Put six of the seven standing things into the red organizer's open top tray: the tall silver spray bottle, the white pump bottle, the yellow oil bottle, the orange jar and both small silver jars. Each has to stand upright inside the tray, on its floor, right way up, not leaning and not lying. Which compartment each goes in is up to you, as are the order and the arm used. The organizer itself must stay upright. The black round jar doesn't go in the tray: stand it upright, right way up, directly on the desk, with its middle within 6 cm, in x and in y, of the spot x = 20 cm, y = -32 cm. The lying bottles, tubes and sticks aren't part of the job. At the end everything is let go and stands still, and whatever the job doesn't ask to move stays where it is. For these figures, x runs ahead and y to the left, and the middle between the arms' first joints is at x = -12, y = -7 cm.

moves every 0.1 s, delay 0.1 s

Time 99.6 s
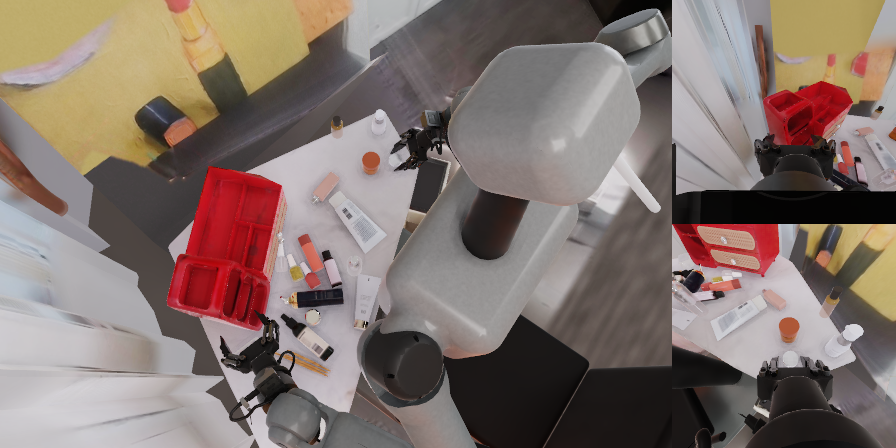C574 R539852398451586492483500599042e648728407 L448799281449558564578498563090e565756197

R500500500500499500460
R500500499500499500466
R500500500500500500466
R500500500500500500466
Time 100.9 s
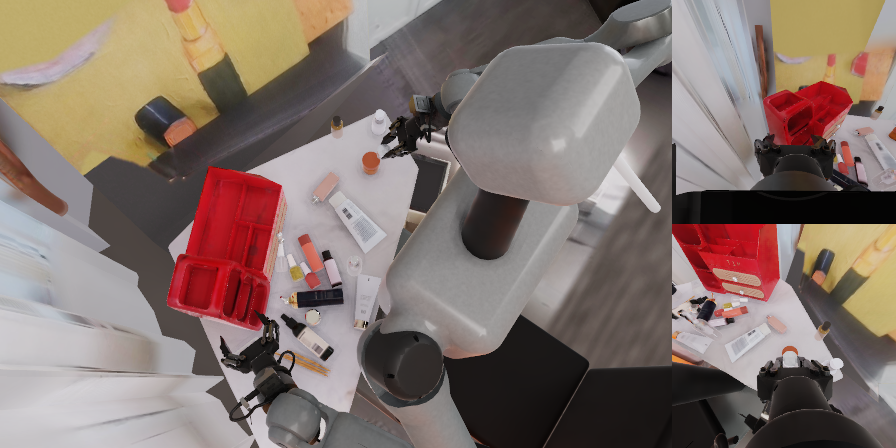C574 R526828394451587492484500599034e644719412 L448799281449558564578498563090e565756197

R478488488500496500490
R472482487501497500490
R460475481
R452468475502496500490
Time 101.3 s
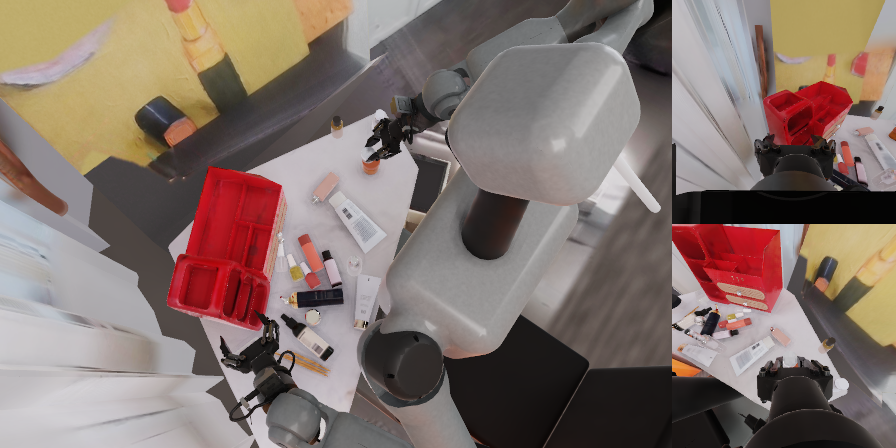C574 R516822390451587491485502599034e628710423 L448799281449558564578498563090e565756197

R453467474502496500490
R454467473
R453467474501499501490
R452467475501500501490e433469502
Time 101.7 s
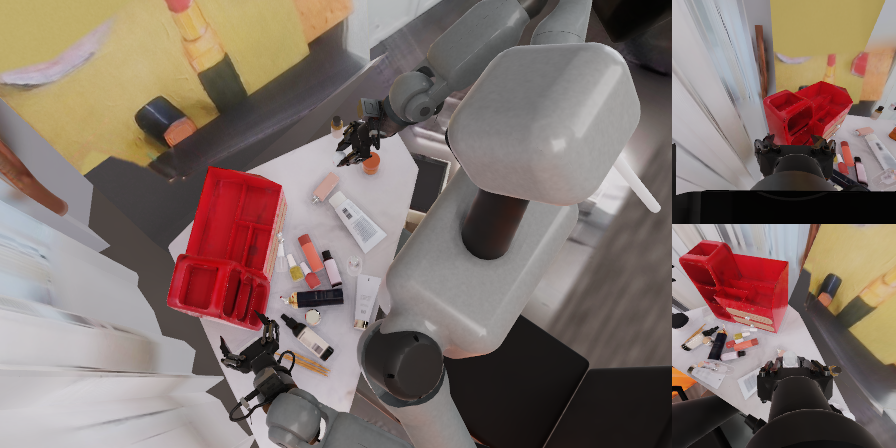C574 R498809381451587491484501599034e600697432 L448799281449558564578498563090e565756197

R452468475501501501490e434468496
R457473481
R464478483502500501490
R468481485501502501490
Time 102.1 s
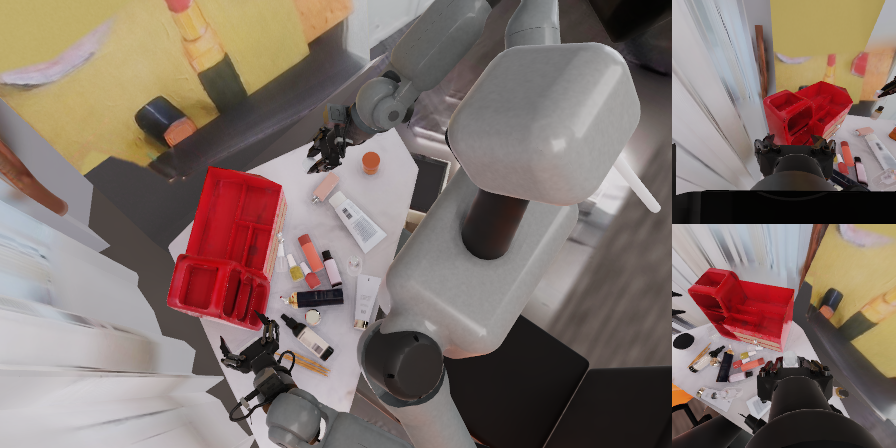C574 R480797372451587493488501599034e577687431 L448799281449558564578498563090e565756197

R477486488
R477488489501501501490
R472487488501503500490
R466484483501503501490
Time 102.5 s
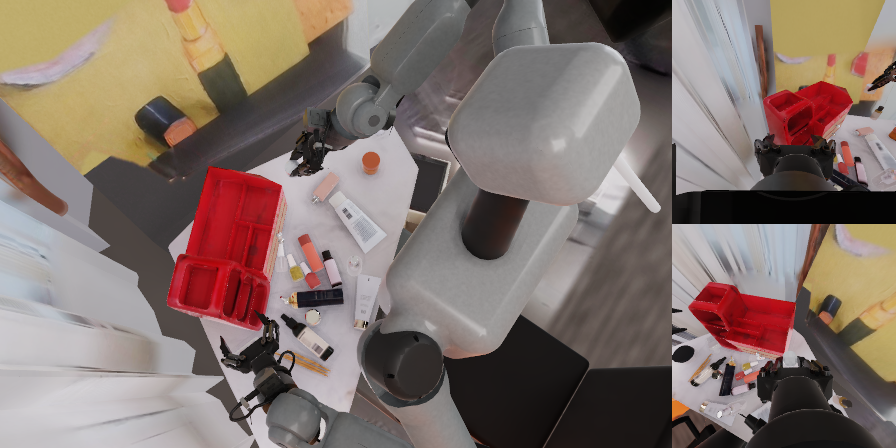C574 R470792367451587496492500600034e565683427 L448799281449558564578498563090e565756197

R476490487
R477494487500502500490
R472495487500504500490
R464492483500503501490
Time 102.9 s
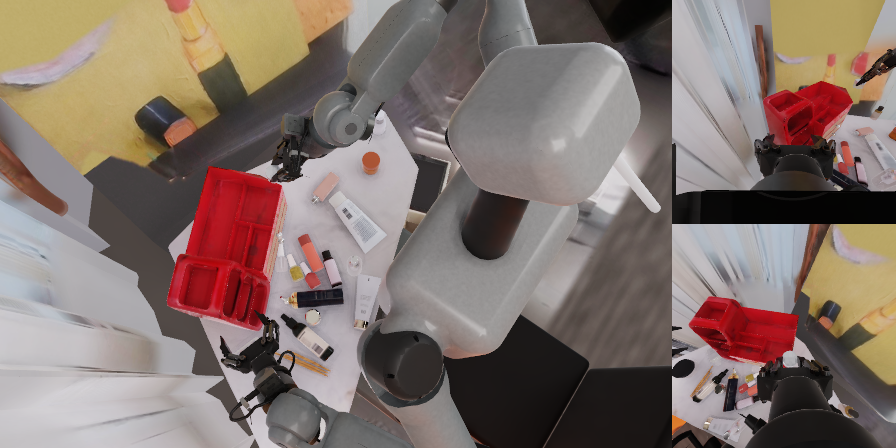C574 R461789363450587498496500600034e555681423 L448799281449558564578498563090e565756197

R476495487
R476500488500503500490
R472505487500505500490
R466506483500504500490
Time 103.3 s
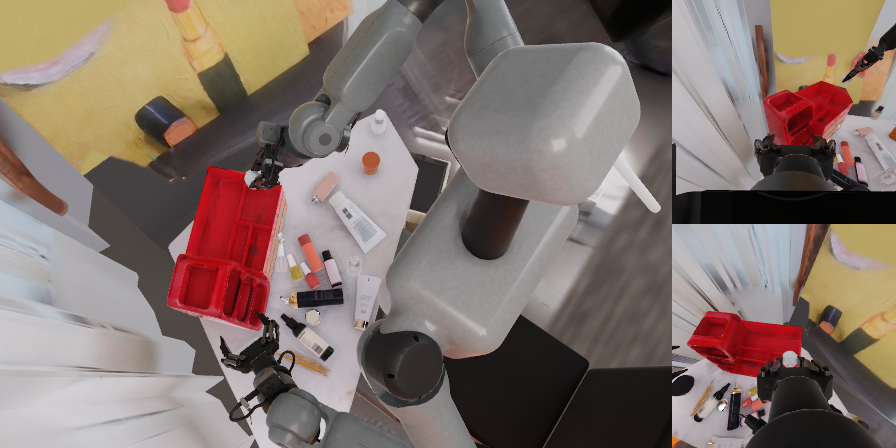C574 R449787358450586501502500600034e543681417 L448799281449558564578498563090e565756197

R477505487
R478510489501502500490
R477517490500503500490e475525491
R477520488500503500490e476531492
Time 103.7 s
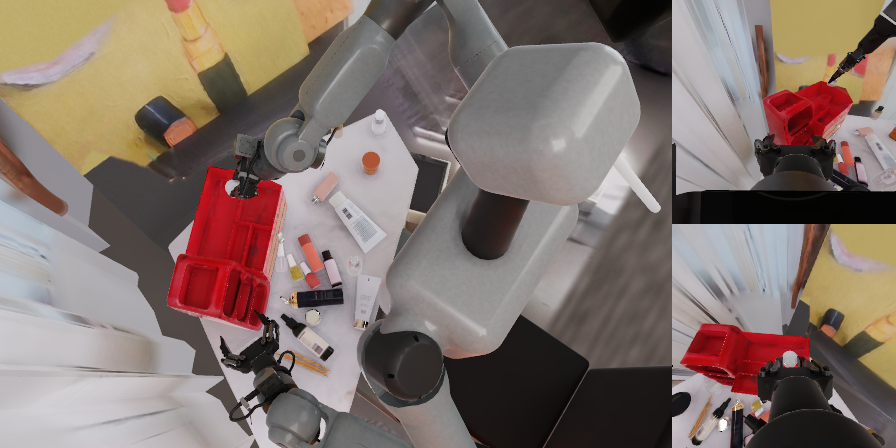C574 R440790354450586503506500600034e534683411 L448799281449558564578498563090e565756197

R482519489
R488516491
R491514495
R494513497e495522501
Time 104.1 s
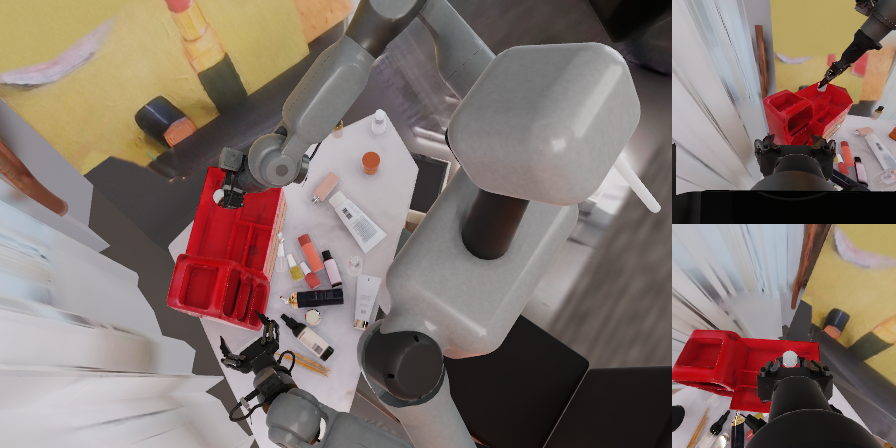C574 R433797351450586504508500600034e527693409 L448799281449558564578498563090e565756197

R496512498e497523503
R498510497
R497508500
R496507500
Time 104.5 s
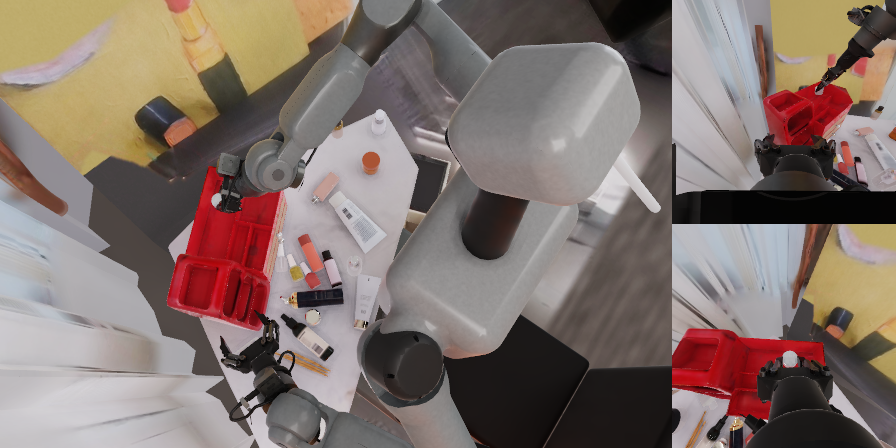C574 R431801351450586504508500600034e525699409 L448799281449558564578498563090e565756197

R497507498e498514501
R498508498e499517501
R499506498
R500503500
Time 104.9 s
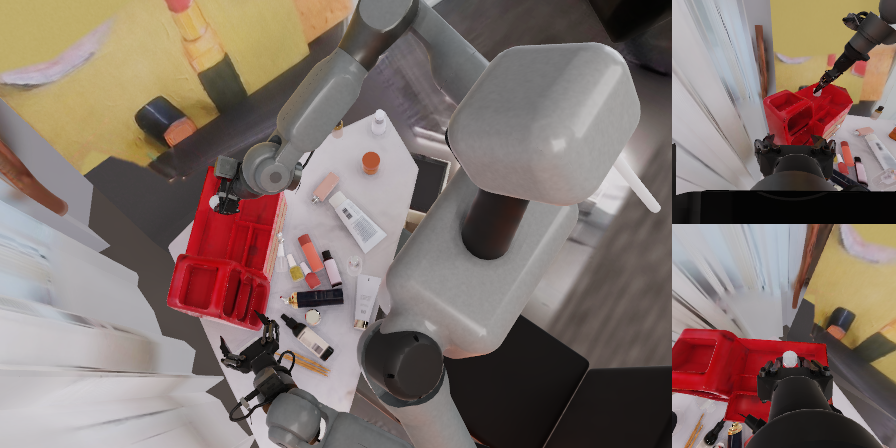C574 R430803350450587504508500600034e525702409 L448799281449558564578498563090e565756197

hold
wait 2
R499510502
R498517504
R499519503
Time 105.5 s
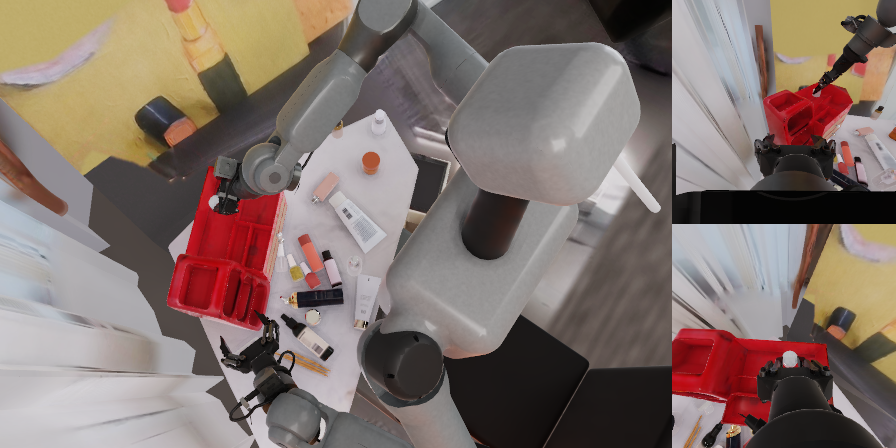C574 R429806351450586504508500600034e524705409 L448799281449558564578498563090e565756197

R500516500e499518501
R500513498e500519501
R502513497
R501510500
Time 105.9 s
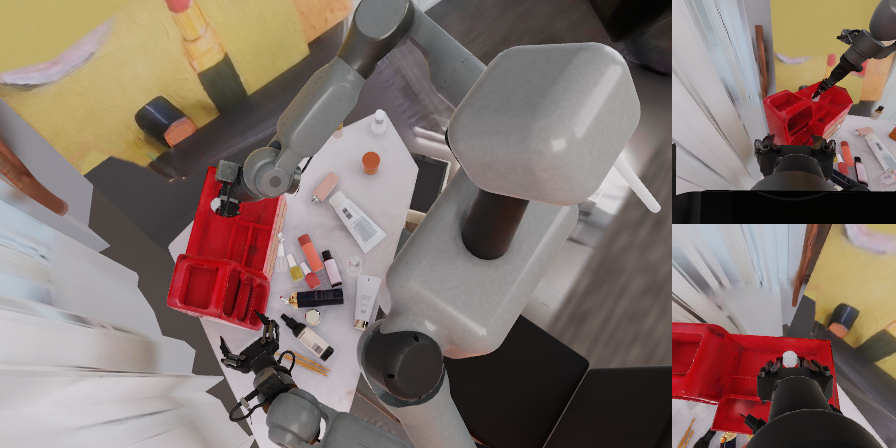C574 R429811351450586504508500600034e524710409 L448799281449558564578498563090e565756197

R500507500
R500507499
R500508499e501515501
R500508498e502517501
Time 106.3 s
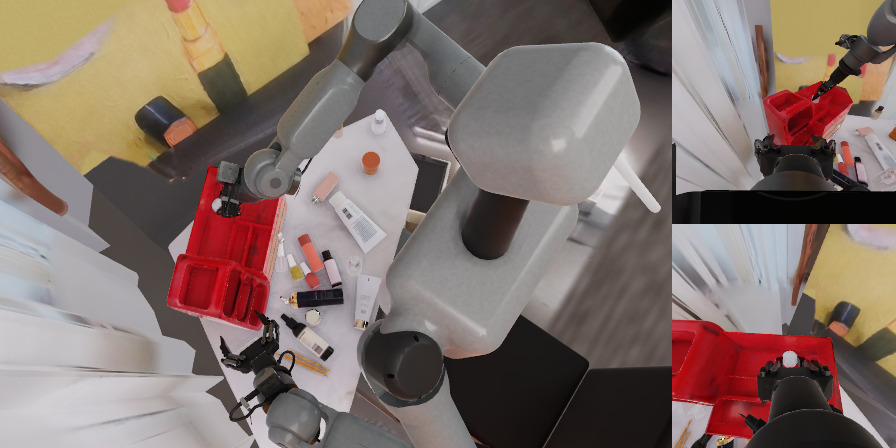C574 R429814352450586504507499600034e524713409 L448799281449558564578498563090e565756197

R502507498
R501503500
hold
hold
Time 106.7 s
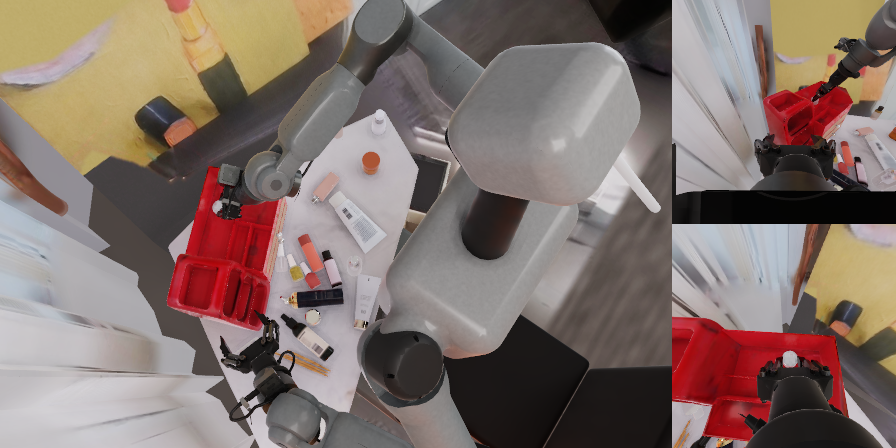C574 R429815351450586504508500600034e525716409 L448799281449558564578498563090e565756197

hold
R501501500500501500534
R501501500500501500534
R500501499500500500530
R500500499500500500512
hold
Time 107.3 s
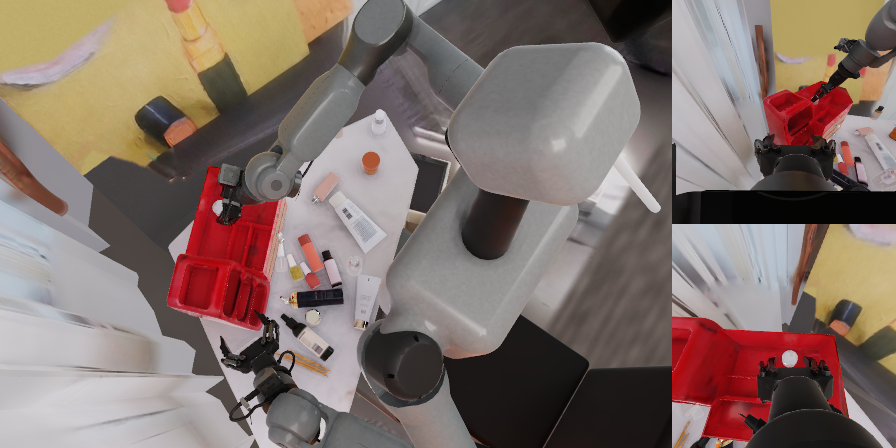C574 R429815352450586504508500600067e525716409 L448799281449558564578498563090e565756197

hold
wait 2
R500488498
R499478497
R504462498
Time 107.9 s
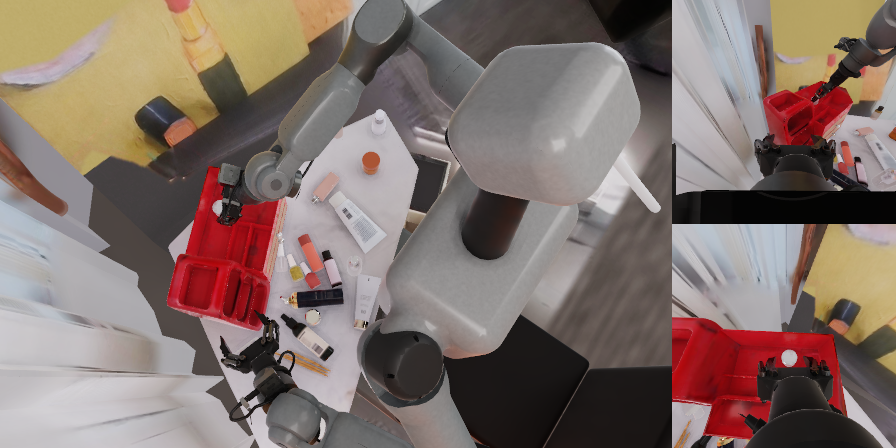C574 R429812351450587505509500600067e526714411 L448799281449558564578498563090e565756197

R512454501500498501500
R524454508500496503500e530479524
R532458514500495504500e540480530
R537473517500495503500
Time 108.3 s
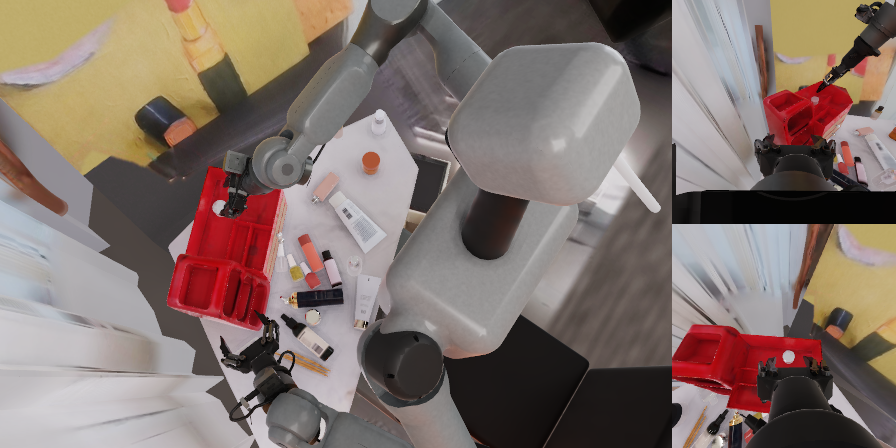C574 R438796353448586502504500600067e534707417 L448799281449558564578498563090e565756197

R534483518500496504500
R534491517500496503500
R535499517500496502500
R535504517500497502500
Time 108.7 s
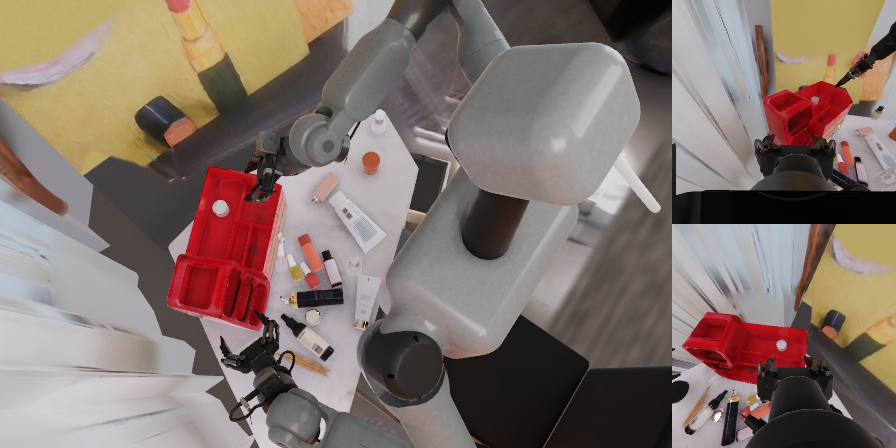C574 R451791359444583498497500600067e550704426 L448799281449558564578498563090e565756197

R536508518500497501500e542497515
R535510517499497501500e542497513
R533511518500498502500
R534514518500498502500
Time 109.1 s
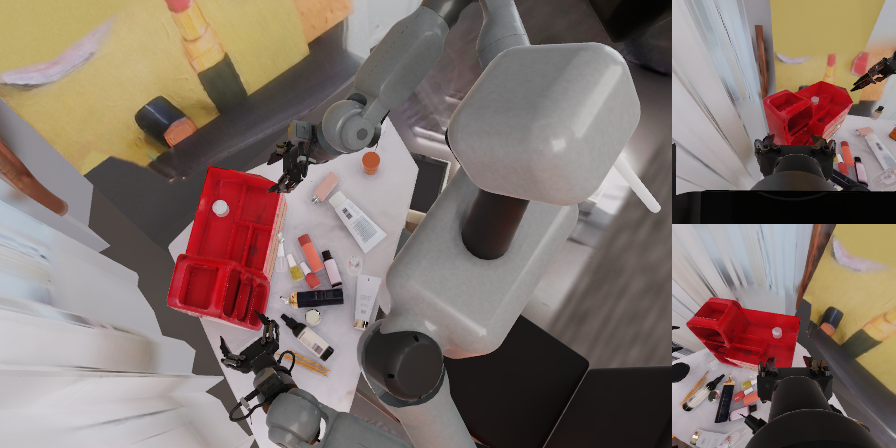C574 R464795365442581496492499600067e566704432 L448799281449558564578498563090e565756197

R534517516499498501500
R534518517499498500500
R534519516499498501500
R534519516
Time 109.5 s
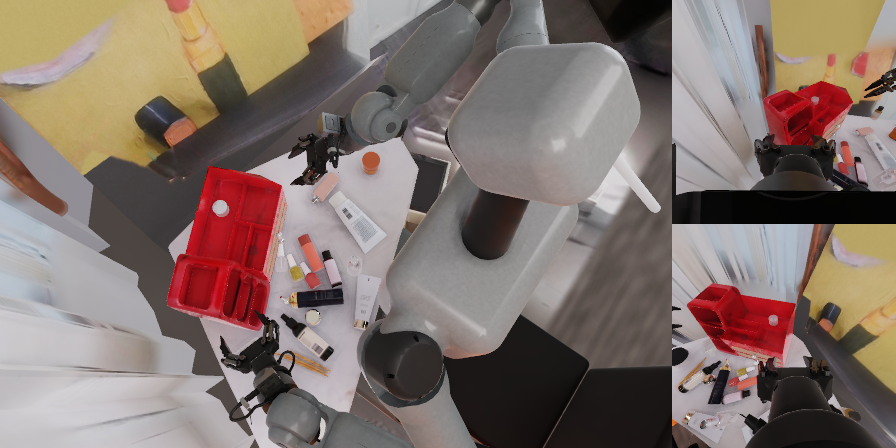C574 R475801371439579493487499599067e583707434 L448799281449558564578498563090e565756197

R535521516499500500500e543504498
R532519515499499500500e543503496
R520512511
R520511511500501500500
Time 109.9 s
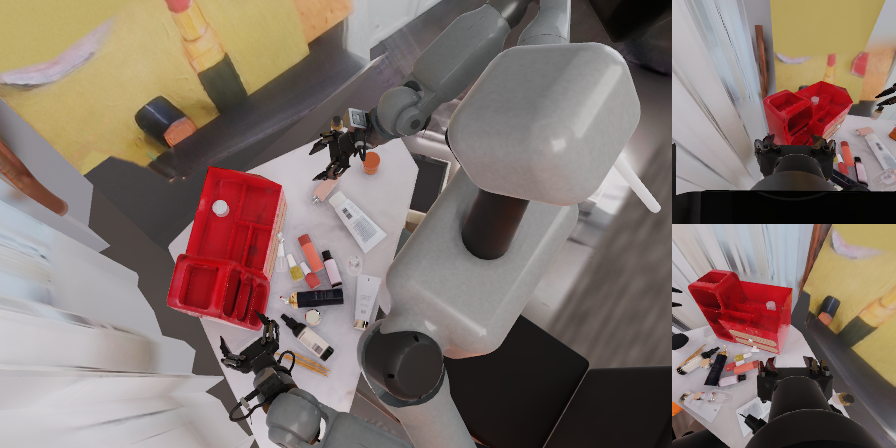C574 R486808377439579492486500599067e599709434 L448799281449558564578498563090e565756197

R525515511500499501500
R533521514
R533520516499500500500
R532519516
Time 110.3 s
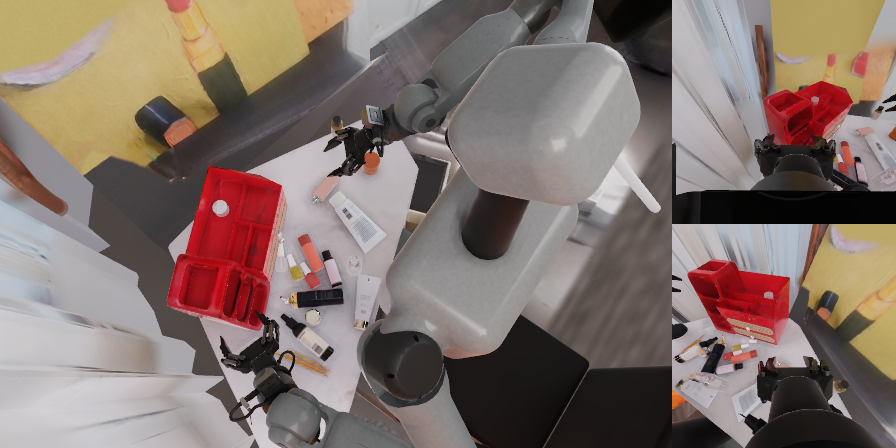C574 R496814381438578489483499598067e612711431 L448799281449558564578498563090e565756197

R533520517499501500500
R521513511
R521514512
R524515512
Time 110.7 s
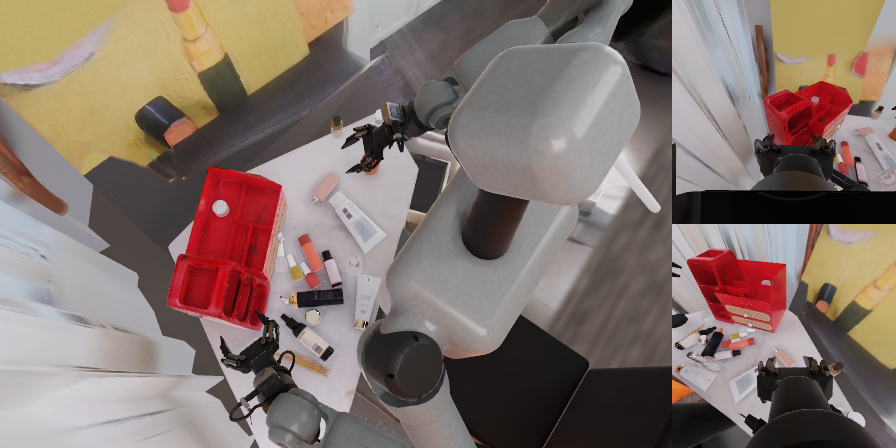C574 R505819385437577489482500598067e625712425 L448799281449558564578498563090e565756197

R533521516500501500500
R533520516
R532520515
R527517512
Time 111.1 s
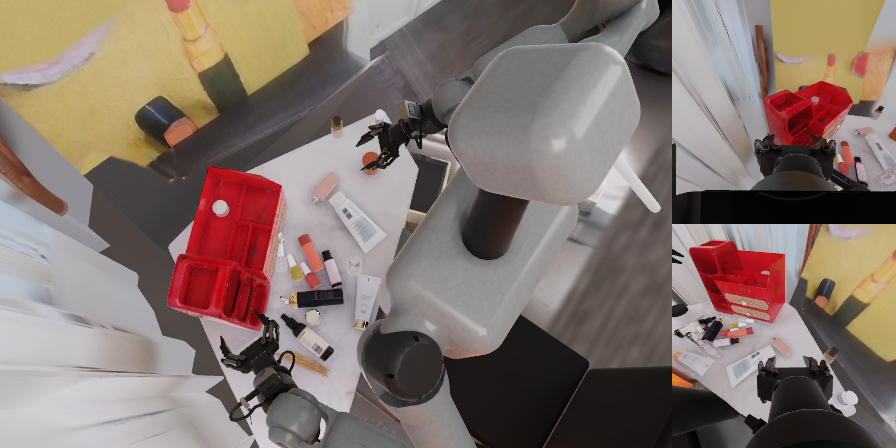C574 R517826391437577489482500598067e636713419 L448799281449558564578498563090e565756197

R522514510499501500500
R518512507
R515511507
R511509504
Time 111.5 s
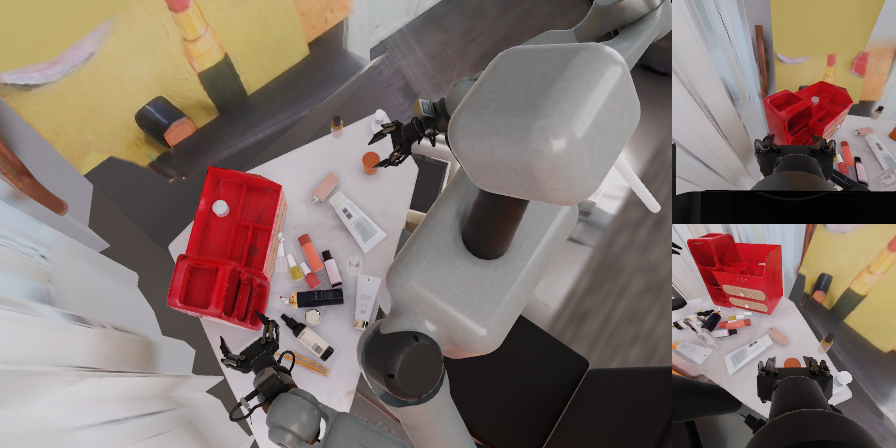C574 R523831393436576488482500598067e641713416 L448799281449558564578498563090e565756197

R509508504
R508507503
R507506502
R506505502
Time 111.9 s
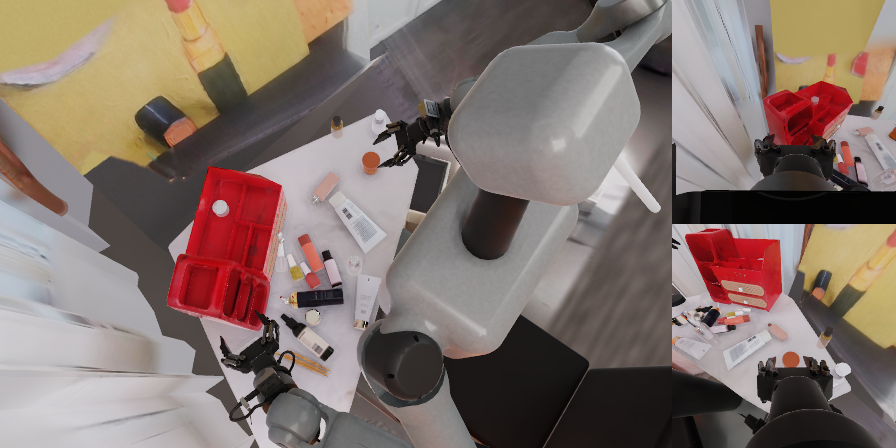C574 R526833395436576489483500598067e642713415 L448799281449558564578498563090e565756197

R506505502
R507505502
R505504501
R503502501
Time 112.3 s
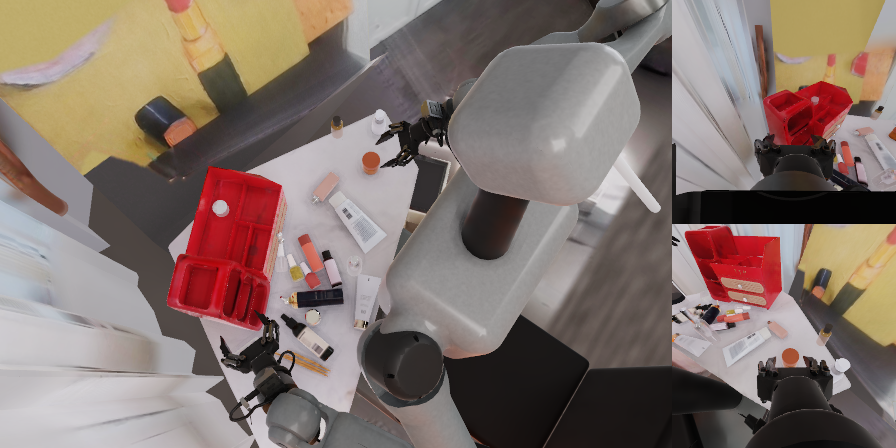C574 R528835395437576489483500598067e642713415 L448799281449558564578498563090e565756197

hold
hold
R496509501
R492516502
R493516499
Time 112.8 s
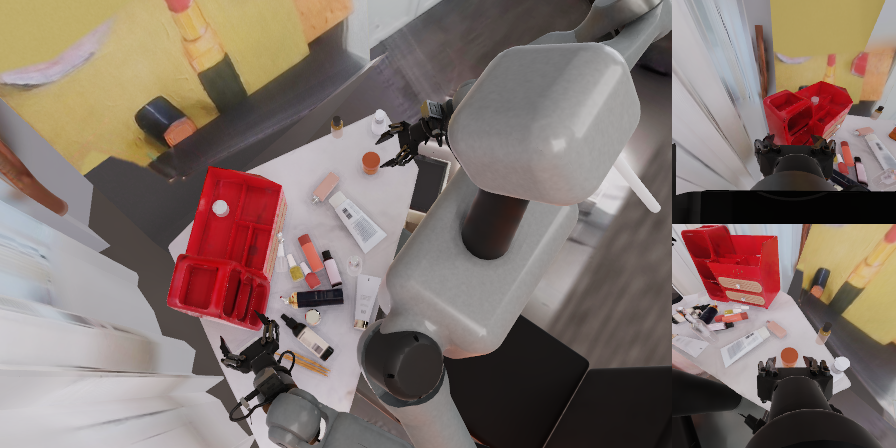C574 R527837396436576489484500599067e639713417 L448799281449558564578498563090e565756197

R494513497
R495512497
R496511498
R497509498
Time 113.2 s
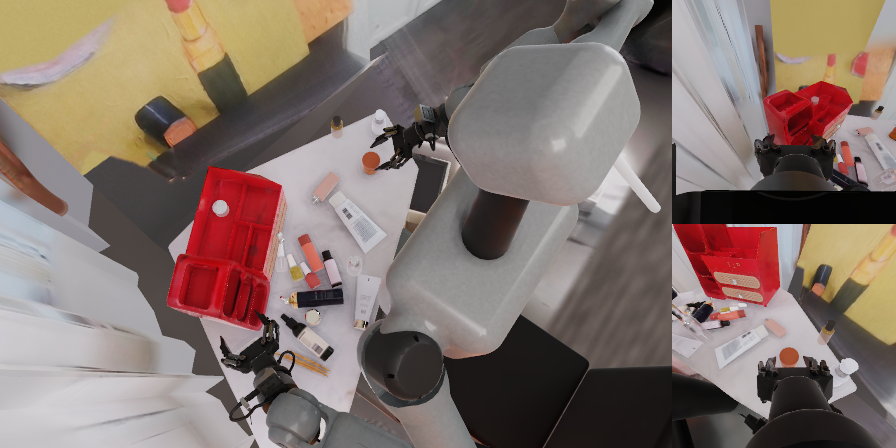C574 R524842396436576489483500599067e629713424 L448799281449558564578498563090e565756197

R497507498
R497506498
R497507499
R497507499
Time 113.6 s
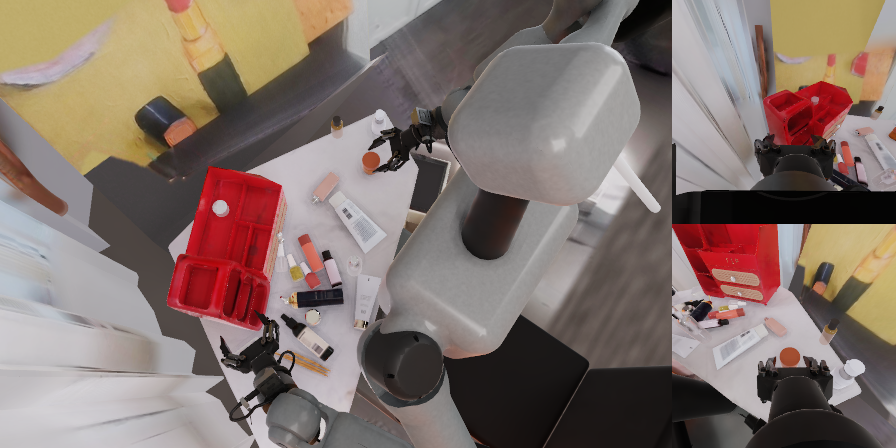C574 R522844395436576489483501599067e624714426 L448799281449558564578498563090e565756197

R498506499
R499503499
hold
hold
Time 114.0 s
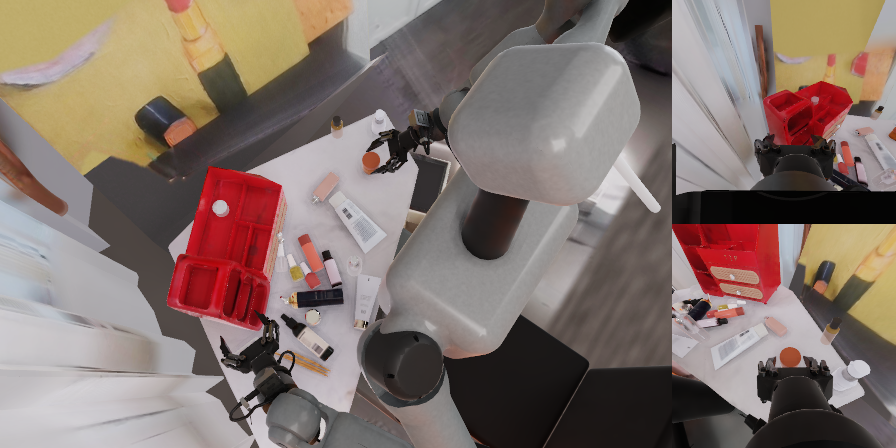C574 R522846395437576488483501598067e621714427 L448799281449558564578498563090e565756197

hold
R500500500501500500460 L500500500500500500470
R500500500501500500460 L500500500500500500470
R501500499500499500460 L500500500500500500479
